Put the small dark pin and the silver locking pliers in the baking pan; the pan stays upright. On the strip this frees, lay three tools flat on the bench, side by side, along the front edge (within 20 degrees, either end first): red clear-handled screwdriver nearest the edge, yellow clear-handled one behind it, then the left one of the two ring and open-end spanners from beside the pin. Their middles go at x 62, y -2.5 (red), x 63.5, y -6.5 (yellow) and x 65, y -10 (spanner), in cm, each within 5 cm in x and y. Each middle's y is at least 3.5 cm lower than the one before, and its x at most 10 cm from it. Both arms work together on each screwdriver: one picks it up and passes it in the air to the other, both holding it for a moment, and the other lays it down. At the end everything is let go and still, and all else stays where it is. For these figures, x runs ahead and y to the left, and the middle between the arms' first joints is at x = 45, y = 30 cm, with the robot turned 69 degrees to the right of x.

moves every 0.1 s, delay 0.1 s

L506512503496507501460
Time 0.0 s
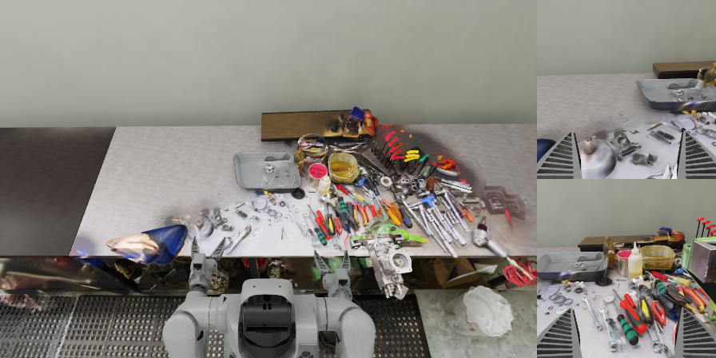C558 R559805353504539592600496498119e535735201 L428806370504536593600496497119e437756207

L513523507493513502460
L517525510493516503460e454529518
L517526511493516503483e450529523
L518527510492517503493
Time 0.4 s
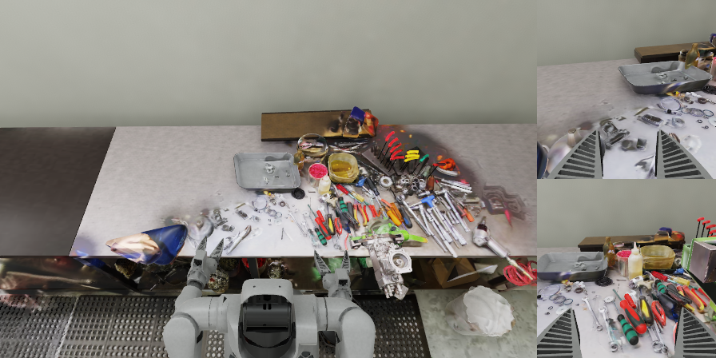C558 R559805353504539592600496498119e535735201 L433816372518546587598498481062e426764212

L517526510492517503500
L515526511492516503500
L515526511492516503500
L513523510493515503500
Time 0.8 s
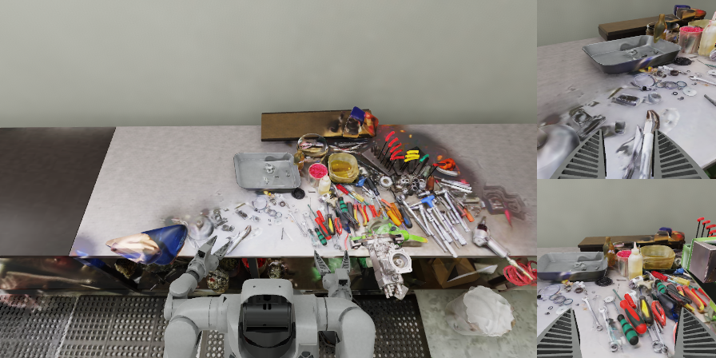C558 R559805353504539592600496498119e535735201 L440827375535557574591498458058e408774225

L510519509495512503500
L507515508496510502500
L506509504497506501500
L504507503497505501500
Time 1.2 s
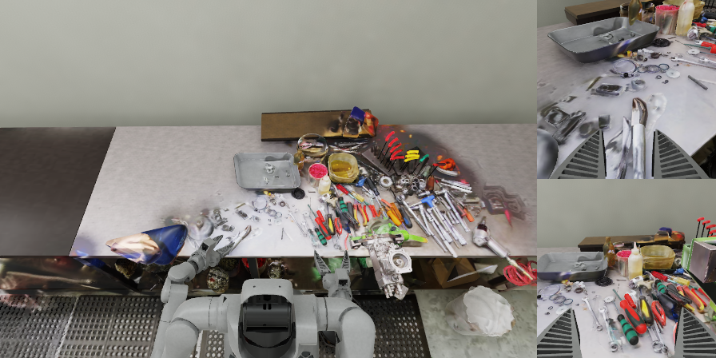C558 R559805353504539592600496498119e535735201 L443835378544563564583497445058e396778239

L506509502497505501500
L505508503498505501500
L504507502498504501500
L504506502498504501500
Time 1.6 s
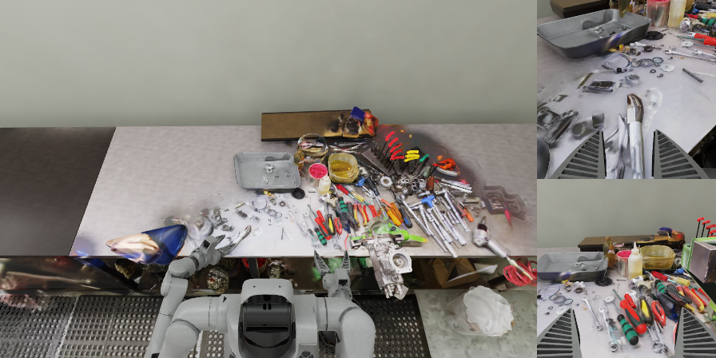C558 R559805353504539592600496498119e535735201 L445838379547566559580496440058e392778245

L503505501498503500500
L503505501498503500500
L504505501498503500500
L503504501499503501500
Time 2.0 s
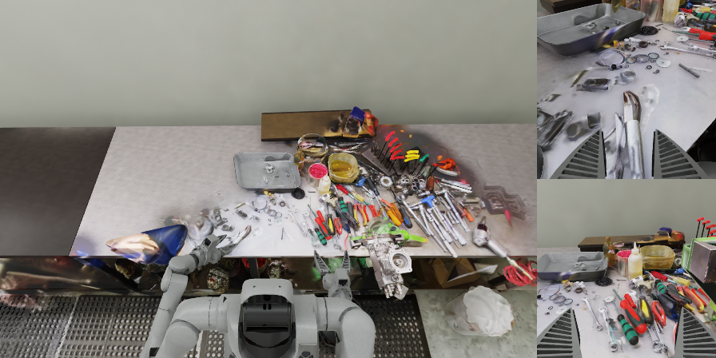C558 R559805353504539592600496498119e535735201 L446840380549568555577496436058e390779249

L502503500
hold
hold
hold
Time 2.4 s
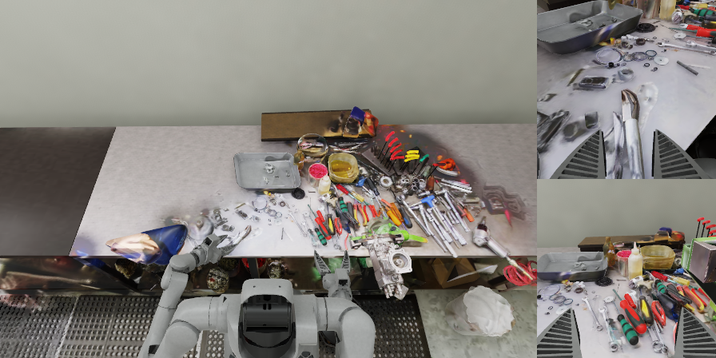C558 R559805353504539592600496498119e535735201 L447841380550568553576496435058e389779251

hold
L504509505
L506517509
L503516511
L501511509
L502509508
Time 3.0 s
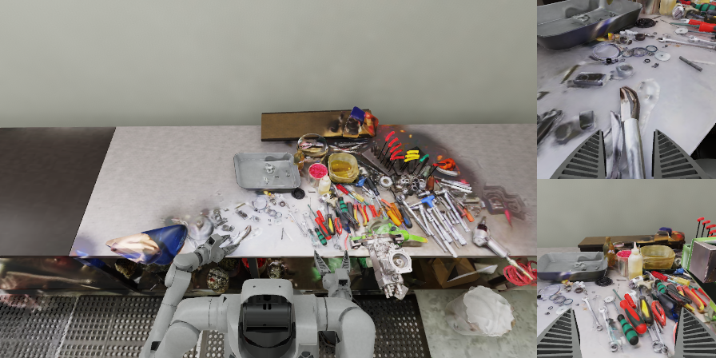C558 R559805353504539592600496498119e535735201 L449847382550568553575495435058e389781254

L503508506
L502507505
L501505504
L501504504
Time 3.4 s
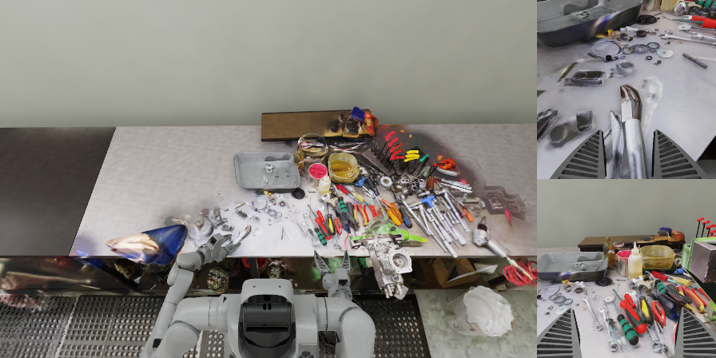C558 R559805353504539592600496498119e535735201 L450850384550568553575495434058e390782256

L501504504
L501504504
L501504503
L501503503
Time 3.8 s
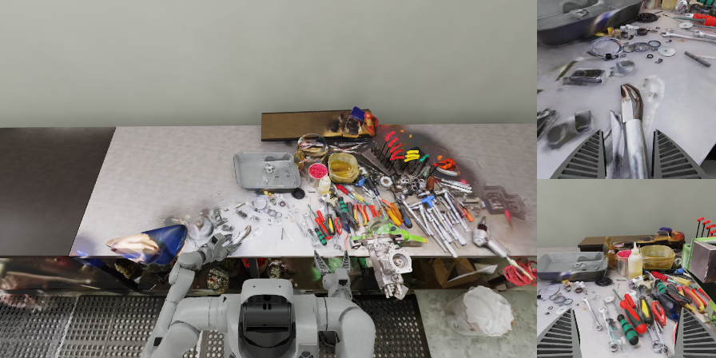C558 R559805353504539592600496498119e535735201 L451853385550568553575496434058e390783257

L501502502
hold
hold
hold
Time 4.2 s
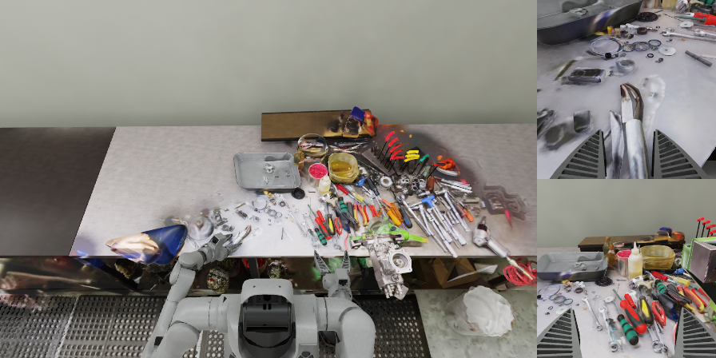C558 R559805353504539592600496498119e535735201 L451853386550568553575496435058e390783257

L500500501500500500460
L500500501500500500460
L500500500500500500460
L500500500500500500460
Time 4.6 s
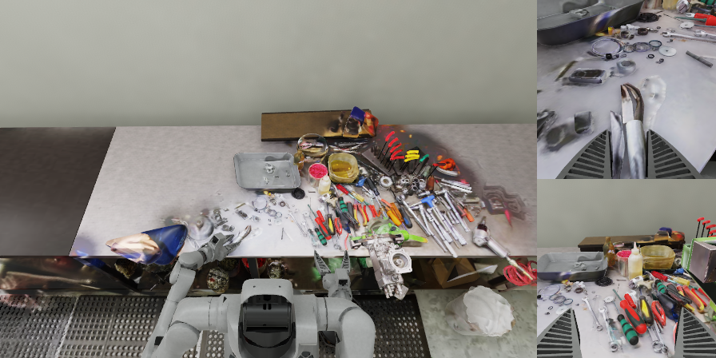C558 R559805353504539592600496498119e535735201 L451853386550568553575496435042e390783257

L500500500500500500460
hold
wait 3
R491501512500499500460 L500488505
R482502524500498500460 L500476511
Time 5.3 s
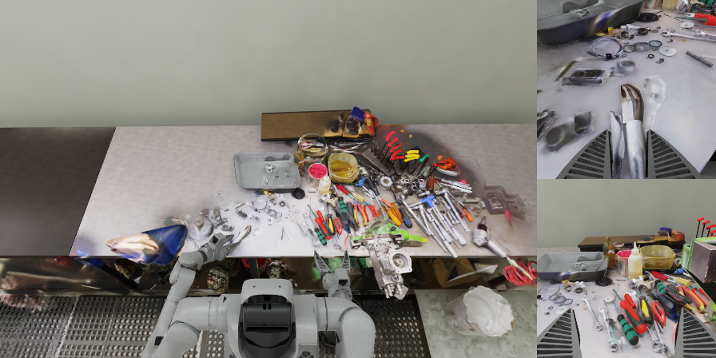C558 R558805353504539592600496498108e535737202 L451853386550569553576496435042e390783258

R477500531500498500460 L500468516
R486498521500499500460 L500478512
R486498521501499499465 L502483515500499499490
R481500526500498499489 L504483520
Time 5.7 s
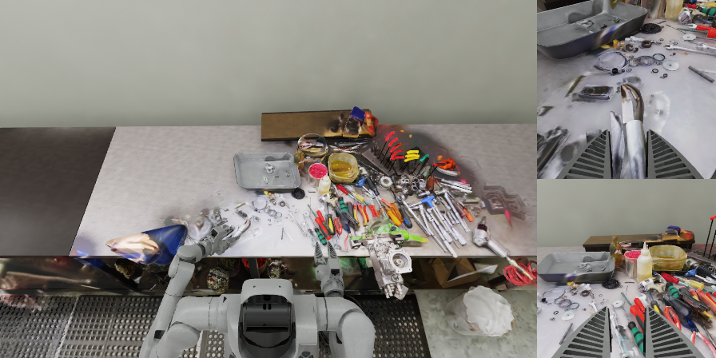C558 R552806362502540592600496500035e537748204 L451844391550569553576495435042e389784263

R478499531 L507479525501499500490
R487497521 L504485517
R489497523 L506490522501498500490
R486500529500499499500 L509493530500497500490
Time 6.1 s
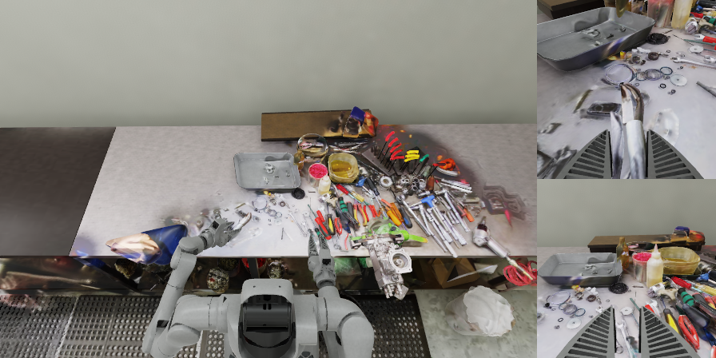C558 R545807372500540591600496501029e537761210 L453839398549569554577495436042e389786272

R485499532 L507491535501497500490
R492498533 L506490537501497500490
R498499534500502499500 L508491537501496500490
R500498532 L507490536501496500490
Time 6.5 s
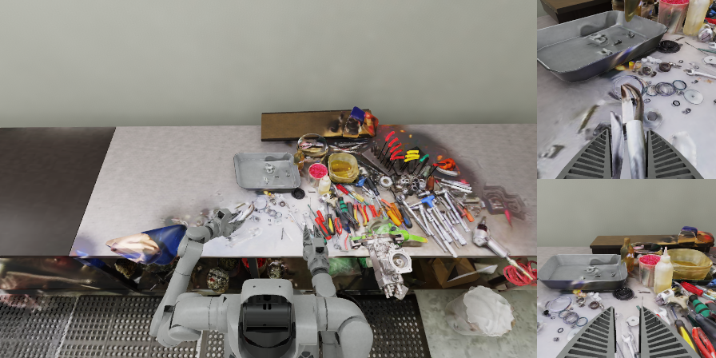C558 R540808383500541591600495502029e536777221 L457838410546569555580495440042e392789286

R507497532500504499500 L508491535501497499490
R513497534499505498500 L509491537501497499490
R513496532499505498500 L508491535501496500490
R517495531500505499500 L507490534501497500490
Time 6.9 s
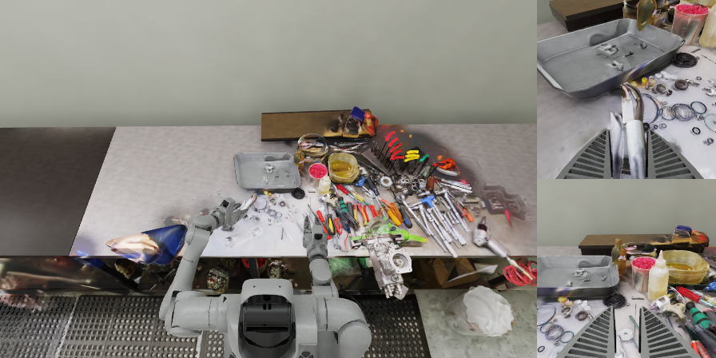C558 R544808395506543590600493496029e532789237 L461836423544569558582495443042e397791299

R521496531500506499500 L508492534501497499490
R524496531499507498500 L507492535501497500490
R516497520500505498500 L506493522
R516496521500505499500 L504493523501498499490
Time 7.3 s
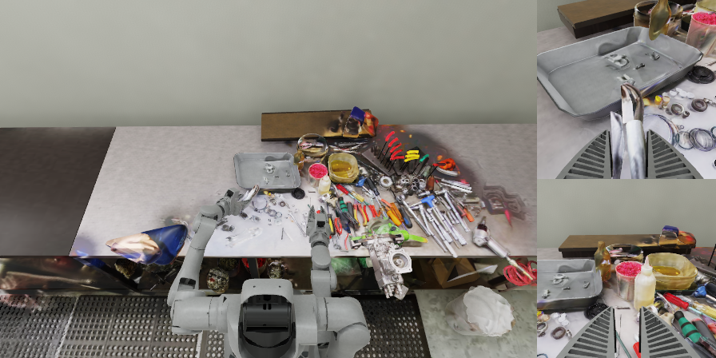C558 R551808406514544589599491489029e529796254 L464835436542569560584495446042e402790310

R522498525499506498500 L504497529
R526496530499507498500 L507495534501498500490
R517497520500504499500 L504492524
R516496520500504499500 L504493524
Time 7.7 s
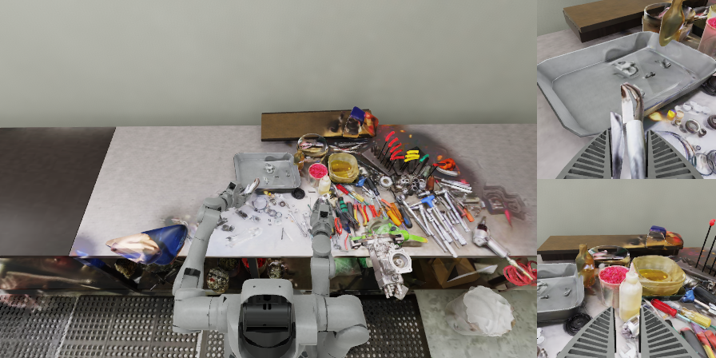C558 R558807415521545587598489482029e528799267 L465835445540569561586495449042e406788318

R521498525499506498500 L504496530
R524497530499507498500 L504495535
R516497520499505499500 L503494524501499499490
R516496520499505499500 L502495524
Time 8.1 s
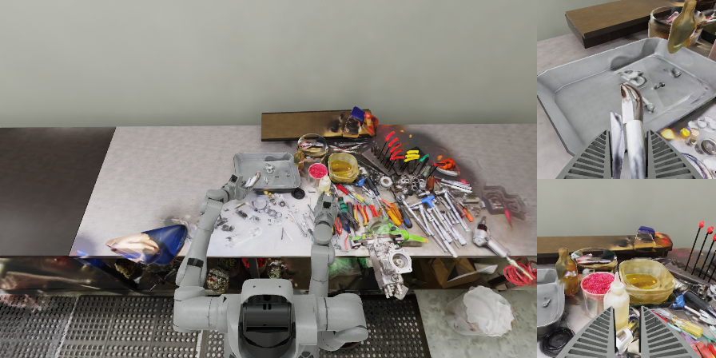C558 R566807424528546584596486475029e527800280 L467835456540569561586495449042e409784326

R522498525499506498500e503499533 L502498530
R524497529499507498500e504498537 L501497535
R514497520500504499500 L502494524
R514496520500503499500 L503495523
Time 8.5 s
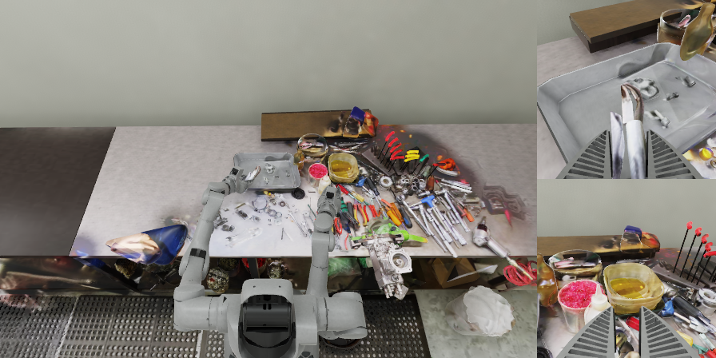C558 R573807433536546581593484468029e527799292 L467836466539569561587495450042e412780334

R520498525499505499500 L503499527
R523496530499507499500 L502499532
R515495520500504499500 L502495522
R515494520500505499500 L503499517
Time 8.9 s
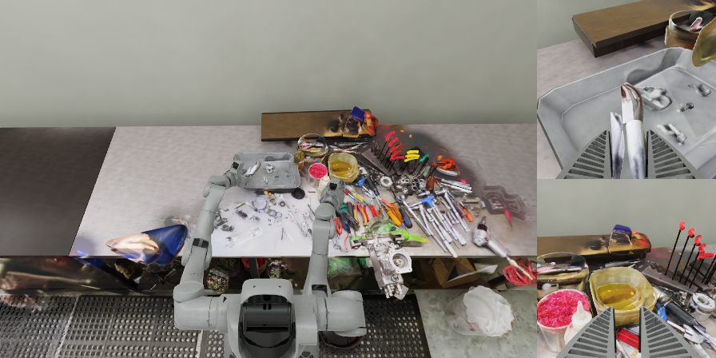C558 R580807442542547578591482462029e527797303 L467837475539569561587495450042e415773341

R523497524498507499500 L503506518
R522495527498507500500 L502508518
R524495526497508501500 L502512513
R526495525495510502500e502474546 L502518508
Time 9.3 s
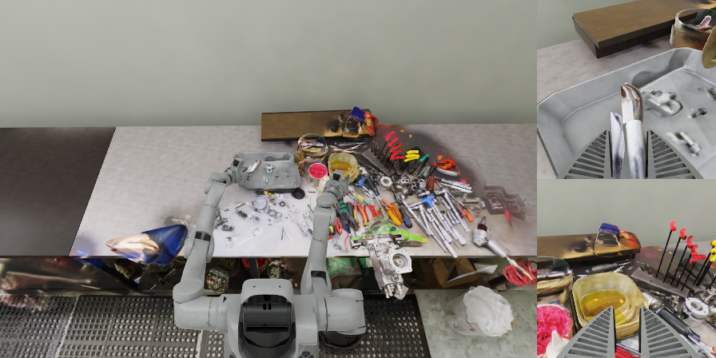C558 R589807450549550572587480455029e527791316 L467842481539569561586495450042e418768346

R518494519496507502500e504479536 L503515504
R519494518495507504500 L503512503
R525499517493511506500 L502514503
R512494515496507504500 L502509502
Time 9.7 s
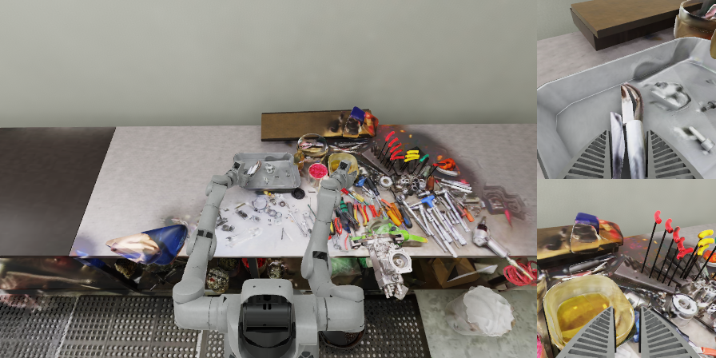C558 R600808457555558560581479445029e528781331 L467849482539569561586495450042e420767348

R509492514496506504500 L502500502
R517498509493508505500 L502498501
R514493512494507505500e512461532 L501498501
R507492509498504503500e510478518 L501498501
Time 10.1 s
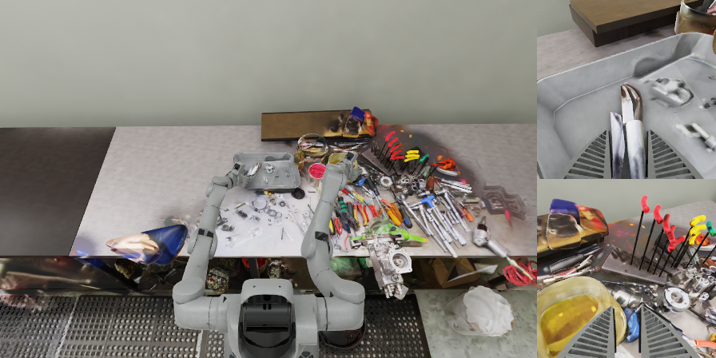C558 R606808462556568547576480438029e529765346 L467851483540568561586495450042e421766349

R510494506498504502500 L501498501500500500518
R509499505497504503500 L501498501500500500518
R508495507498504503500 L501499501500500500517
R507496506498503502500 L500501499500500500505
